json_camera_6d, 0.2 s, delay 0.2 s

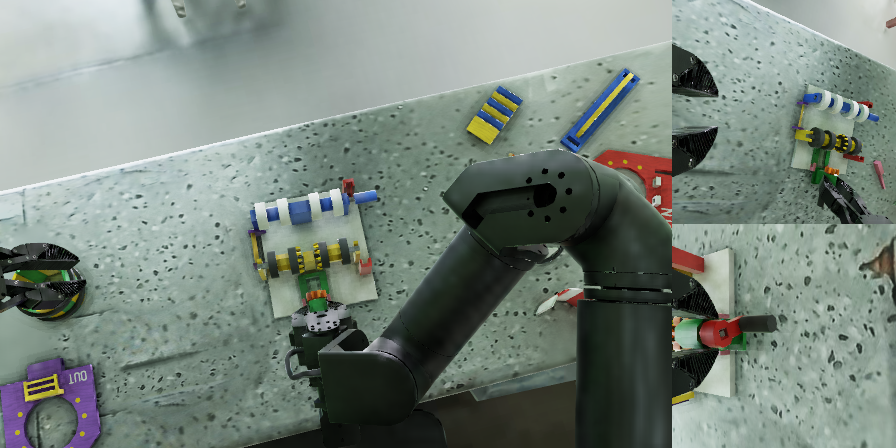R -25 137 963, -8 -11 99, -98 17 -6, 26. L -352 67 827, 52 4 85, 41 86 -29, 26. Camera 1018, 0 -31 -95
{"right": {"position": [-0.025, 0.137, 0.963], "rotation": [0.163, 0.980, 0.118, -0.983, 0.171, -0.061], "gripper": 0.026}, "left": {"position": [-0.352, 0.067, 0.827], "rotation": [0.746, -0.501, -0.439, 0.410, 0.865, -0.289], "gripper": 0.026}}

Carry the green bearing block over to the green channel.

{"right": {"position": [-0.025, 0.139, 0.969], "rotation": [0.163, 0.980, 0.116, -0.983, 0.171, -0.062], "gripper": 0.000}, "left": {"position": [-0.352, 0.067, 0.827], "rotation": [0.746, -0.501, -0.438, 0.410, 0.865, -0.289], "gripper": 0.027}}
